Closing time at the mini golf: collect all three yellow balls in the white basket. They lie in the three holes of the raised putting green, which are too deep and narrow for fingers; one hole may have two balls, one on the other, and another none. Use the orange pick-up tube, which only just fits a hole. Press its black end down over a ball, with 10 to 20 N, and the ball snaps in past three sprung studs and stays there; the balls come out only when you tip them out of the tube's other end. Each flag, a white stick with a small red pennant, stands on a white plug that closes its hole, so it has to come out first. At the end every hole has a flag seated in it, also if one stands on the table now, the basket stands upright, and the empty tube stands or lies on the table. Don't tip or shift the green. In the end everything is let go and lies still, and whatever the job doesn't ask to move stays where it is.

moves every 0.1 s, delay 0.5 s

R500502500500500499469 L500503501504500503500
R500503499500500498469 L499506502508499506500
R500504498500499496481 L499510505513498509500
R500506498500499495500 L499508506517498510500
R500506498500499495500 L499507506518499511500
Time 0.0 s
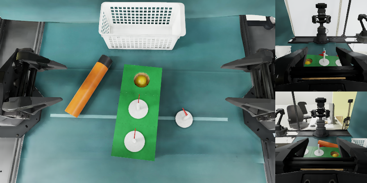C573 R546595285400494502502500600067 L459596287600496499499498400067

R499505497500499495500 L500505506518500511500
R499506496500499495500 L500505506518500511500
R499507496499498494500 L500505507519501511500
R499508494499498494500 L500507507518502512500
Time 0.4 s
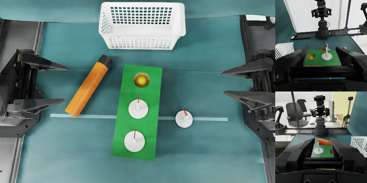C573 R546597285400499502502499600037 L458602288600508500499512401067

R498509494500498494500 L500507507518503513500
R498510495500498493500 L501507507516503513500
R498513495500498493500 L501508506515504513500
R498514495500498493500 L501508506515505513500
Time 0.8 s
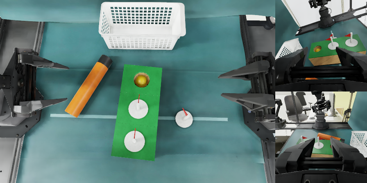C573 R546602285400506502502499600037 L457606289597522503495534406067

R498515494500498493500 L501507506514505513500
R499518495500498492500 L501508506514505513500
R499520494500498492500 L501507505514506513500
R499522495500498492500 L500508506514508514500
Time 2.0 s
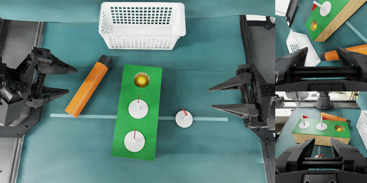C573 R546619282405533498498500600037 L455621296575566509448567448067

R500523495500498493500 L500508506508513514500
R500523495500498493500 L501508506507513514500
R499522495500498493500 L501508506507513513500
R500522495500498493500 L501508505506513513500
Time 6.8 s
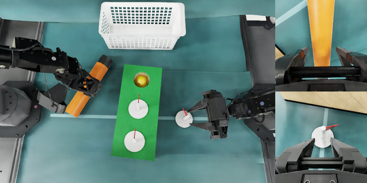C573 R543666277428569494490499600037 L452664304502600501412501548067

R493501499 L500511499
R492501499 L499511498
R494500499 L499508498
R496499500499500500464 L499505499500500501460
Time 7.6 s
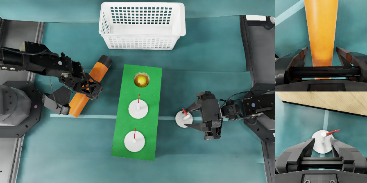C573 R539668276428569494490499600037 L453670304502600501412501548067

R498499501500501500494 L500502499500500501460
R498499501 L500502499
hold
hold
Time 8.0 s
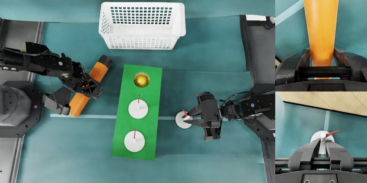C573 R539668276428569493490499599008 L453670304502600501412501548046

hold
hold
hold
hold
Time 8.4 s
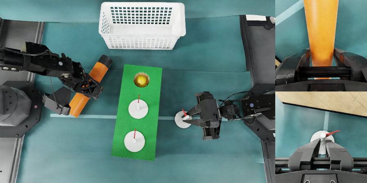C573 R538668276428569493490500600008 L453670304502600501412501548046

hold
R501498500 L500486499
R501495500 L499472499
R502496500 L502473500
R502497499 L506467501500500497490
R502497499 L507461501500500497490
R503497500 L507453501
R502497500 L507464501500501497490
R503497500 L506464501
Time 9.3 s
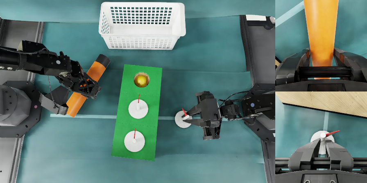C573 R538666276428569494491499600008 L450665304498600501412498548046

R503496500 L506459501
R504496500 L506453501
R504498500 L506463501501500497490
R504498499 L507463501501498495490
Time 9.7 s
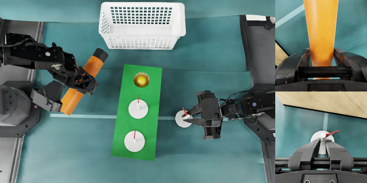C573 R539665277428569494491499600008 L450654304499600501412499547046

R505498499 L508459501501496494490
R505497500 L510452501501494493490
R504498500 L509463500501495494490
R504498500 L510463500501492491490
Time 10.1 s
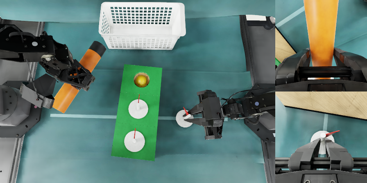C573 R539663277427568494491499600008 L450642304499600500412499547046

R505496500 L513459499501488488490
R505497500 L512463499502490489490
R505496501 L513465499501488488490
R505495502 L514465499500486486490
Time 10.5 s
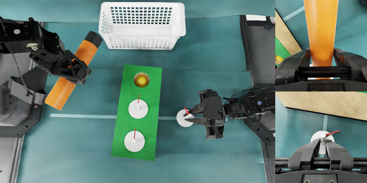C573 R539662277427568494491499600008 L451630304503600502409502542046

R503494504499501500494 L516464500499483484490
R501493507499503500494 L516464499499483483490
R498493509500504499494 L517466499498483482490
R496492510500504499494 L517467499498484482490
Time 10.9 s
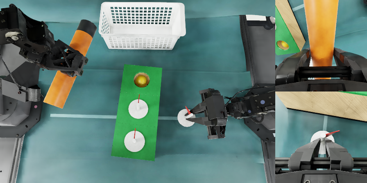C573 R540660277427568494491499600008 L454621304512599504405510529046

R493491510499504500494 L516470499497484482490
R492491511499504500494 L516470499496484481490
R492491511500504500494 L517471499495484481490
R492490511500504500494 L516473499494484481490
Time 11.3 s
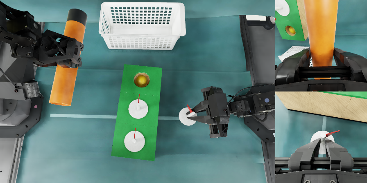C573 R540657278427569495492499600008 L457611304527596507404526507046

R493490511500504500494 L516475498493485482490
R493491511500504500494 L515477498493486482490
R492490511500503501494 L514480498492486482490
R492490511500503501494 L514482498491486482490
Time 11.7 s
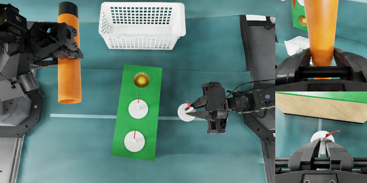C573 R538655282428569498497500600008 L461604305542590509411543485046

R491489511500504501494 L514485498490487483490
R491490511500504500494 L514486498489487483490
R492489511499504500494 L513487498489488482490
R492489511499504501494 L513488498488488482490
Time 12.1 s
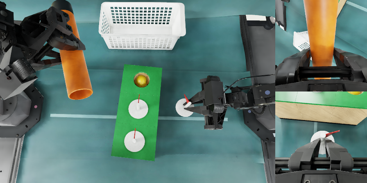C573 R536652285428569501501499600008 L465598305557581512426557465046

R492489511499504501494 L514489498488489482490
R491489511500503501494 L514489498487489482490
R491489511500503501494 L513491498487490482490
R491489511500503501494 L513492498486490482490
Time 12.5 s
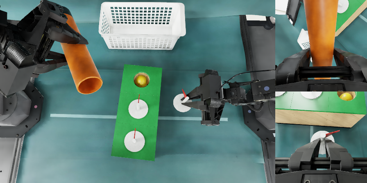C573 R534649288428569504505499600008 L469594305570571513445564446046

R492490511499504500494 L513493498486491482490
R492490512500504500494 L513494498486491482490
R492490511500503500494 L513495499486491481490
R491490511500503500494 L513495498486491481490
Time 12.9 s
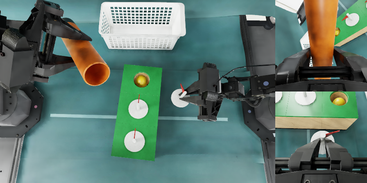C573 R532646292428569507508499600008 L472593304580558513466563430046

R492491510500503500494 L513497499486492481490
R493492510500503500494 L513498498487493482490
R493493510 L513500499486495482490
R493494509499503500494 L512502498486496482490
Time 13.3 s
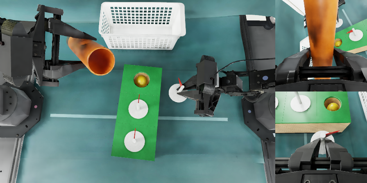C573 R530643295428569509512499599008 L476594304588545514486553416046

R494494508 L512504499485498482490
R495494507 L512503499485499483490
R496496505500502500494 L509500498492501488490
R495496504 L507499500495502490490
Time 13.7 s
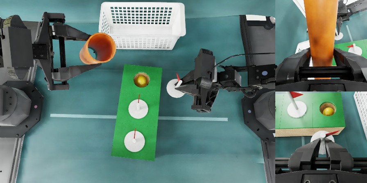C573 R528640298428569511515499599008 L480595304594529516505537407046

R496497503 L506500501494502490490
R496497503 L506500502493501490490
R496497503 L506499501494501491490
R496497503 L506499500493501491490
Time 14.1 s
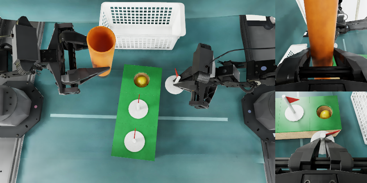C573 R527638300429569513517499599008 L483598303598515514511518402046

R496497504500502501494 L506500501492501490490
R497498504 L504498501495500493490
R497498502 L502496502498500496490
R497498501 L501495501
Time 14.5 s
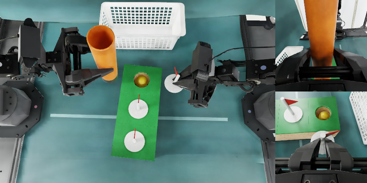C573 R526638301429569513517499599008 L485600303599507511511509401046

R497498501 L501495501
R497498501 L501495501
R497498501 L501495501
R498499500 L501495502
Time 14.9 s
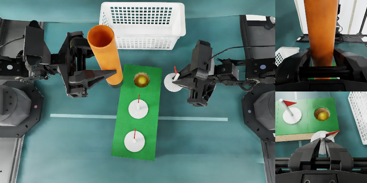C573 R526637302429569514518499598008 L486602302599502510510501401046

L501496501
L501498501
L501497500
L501497500
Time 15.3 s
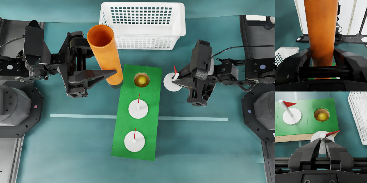C573 R526637302429569514518499598008 L486601302600501510510501400046

L501498500
L501498500
L501498500
L501498500
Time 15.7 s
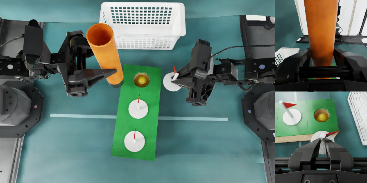C573 R525637302428568514519499598008 L486601303599501510510501401046

L501498500
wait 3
L512500503
L525500505
L535500508
L537501508
L533500508
L523499506
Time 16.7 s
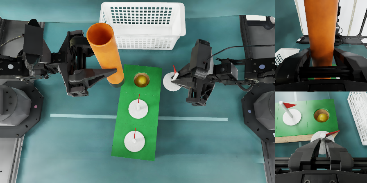C573 R525637302428568514519499598008 L488601303600500510510501400046

L516504504
L512508503
L509510503
L506508502
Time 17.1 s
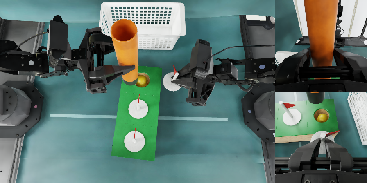C573 R525637302428568514519499598008 L500601305600501510510500400046

L503506502
L501506501
L499505501
L498507501
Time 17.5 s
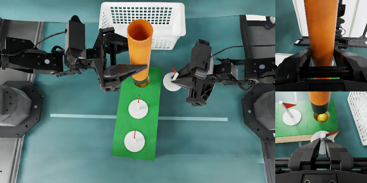C573 R525637302428568514519499598008 L505604306600501510510500400046

L498508501
L497508501
L496507501
L495506501
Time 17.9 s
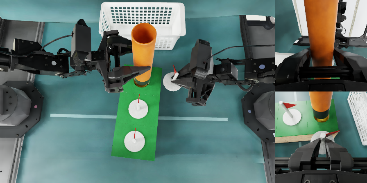C573 R525637302428568514519499598008 L507607307600500509509500400046

L495505501
L496506500
L497503500
L498501500
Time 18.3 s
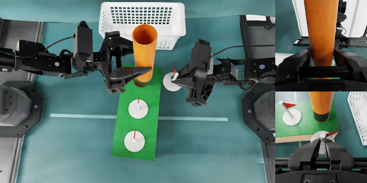C573 R525637302428568514519499598008 L507608307600499509509500400046

hold
L499498500
L499498500
L499498500
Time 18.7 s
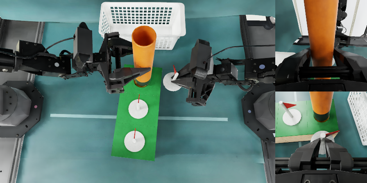C573 R525637302428568514519499598008 L507609307600500510510501400046

L500498500
L500498500
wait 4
L499503501499499500490
L499506501
L499510502
L500514500
L500516500
L500518500
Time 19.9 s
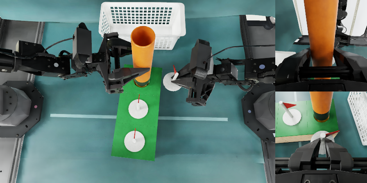C573 R525637302428568514519499598008 L506609307599500510510501401046

L500518500
L501518500
L500519500
L500523500500500503490
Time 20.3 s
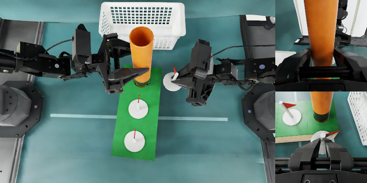C573 R525637302428568514519499598008 L506611307599499510510500401046

L499523500500500504490
L499519500
L499519500
L499520500
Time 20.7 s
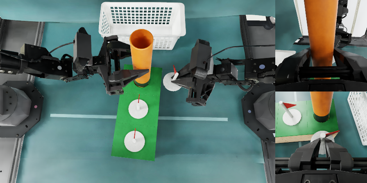C573 R525637302428568514519499598008 L506613307599498511511500401046

L499524499498500503490
L498526500498500504490
L498528500498500505490
L497531500498500506490
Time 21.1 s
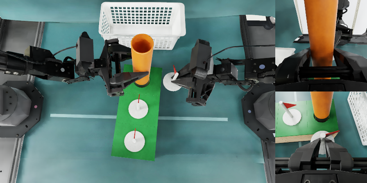C573 R525637302428568514519499598008 L506616307599498511511501401046

L497535500498500507490
L496538500498500508490
L496541500498499508490
L496540500498500508490
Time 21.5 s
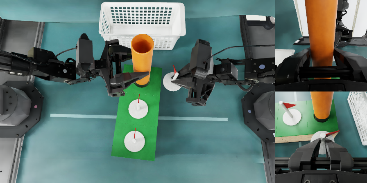C573 R525637302428568514519499598008 L506616307599494510510501401046

L496542500498500509490
L496545500498500510490
L496549501497499511490
L495552501497499512490
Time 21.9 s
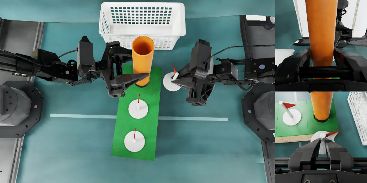C573 R525637302428568514519499598008 L506618307599491510510501401046

L500500500500500500490
L500500500500500500490
L500506500
L500508500
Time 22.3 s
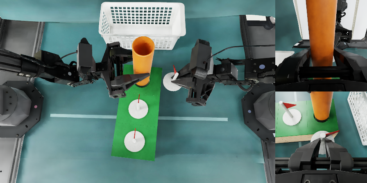C573 R525637302428568514519499598008 L507618307599487510510502400046

L500508500
L499506501498500501490
L497504502497500501490
L497507502
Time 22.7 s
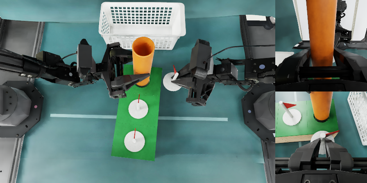C573 R525637302428568514519499598008 L507618307599486509510502400046

L497511502
L497514502
L498517501
L498521502498499503490
L498522501498499503490
L497526500498500504490
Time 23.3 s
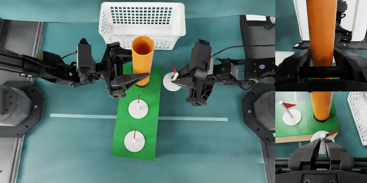C573 R525637302428568514519499598008 L506618307598485510510501400046

L498529500498500505490
L497533500499500507490
L497536500498500508490
L497539500498500509490
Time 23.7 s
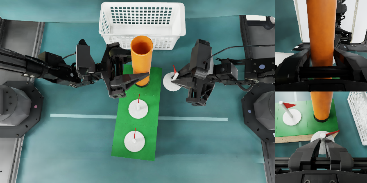C573 R525637302428568514519499598008 L506618307598481510510500401046

L497543500498500510490
L497546500498500511490
L497549501498500511490
L497552501497500512490
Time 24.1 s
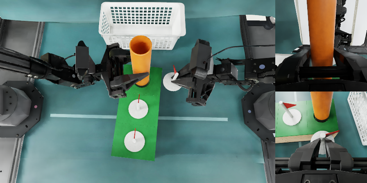C573 R525637302428568514519499598008 L506618307597477510510500400046

L497544501498499510490
L498522500499500504490
L498520500499500503490
L497517500
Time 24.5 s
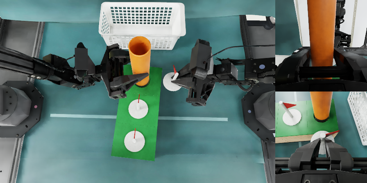C573 R525637302428568514519499598008 L506622307597477509509500400046

L497514500
L497513500
L499511500
L500509500500500503490
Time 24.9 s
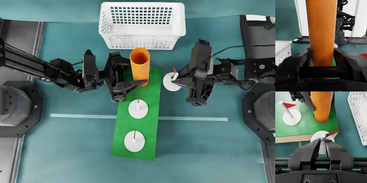C573 R525637302428568514519499598008 L506634307599486510510499401046

L501506500500500504490
L501502500499500503490
L501502500
L500502500
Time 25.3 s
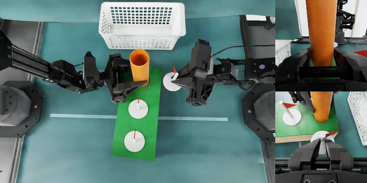C573 R525637302428568514519499598008 L506634307598483510510499400046

hold
L500502500
hold
hold
